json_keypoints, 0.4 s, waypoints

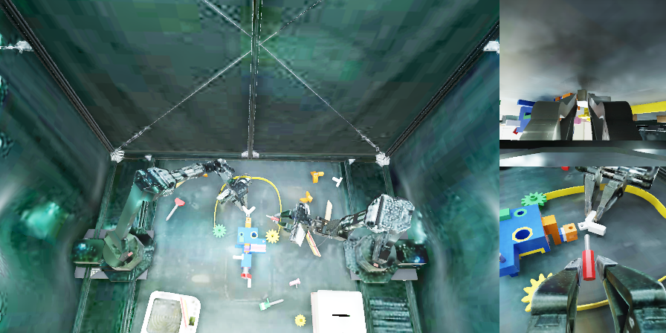R 123 -110 68, 29 89 -36, 95 -32 -2, 11. L 187 23 24, -63 -47 -62, 62 -78 -3, 10. Camera -226 20 1231, 44 -2 -90, 1 -100 2
{"right": {"points": [87.5, -216.6, 111.4, 108.0, -105.4, 68.4, 137.2, -115.2, 67.9]}, "left": {"points": [262.8, 79.4, 98.1, 196.6, 10.8, 23.5, 177.8, 34.7, 24.5]}}

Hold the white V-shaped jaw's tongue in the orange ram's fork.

{"right": {"points": [92.5, -224.5, 105.2, 122.9, -115.3, 64.7, 141.7, -122.3, 64.8]}, "left": {"points": [263.8, 78.9, 108.2, 195.4, 12.4, 34.8, 182.9, 28.0, 35.0]}}
